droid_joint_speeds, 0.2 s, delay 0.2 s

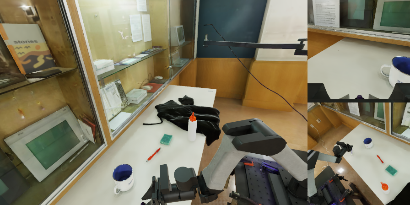R joints 23 136 65 61 3 1, 533 221 106, 92 34 -18, 34 -94 0, 36. Camera 344 500 707, 35 -82 -46, -93 -36 -7

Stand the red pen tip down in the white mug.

[-0.37, -0.32, 0.03, -0.73, -0.55, -0.58, 0.52]
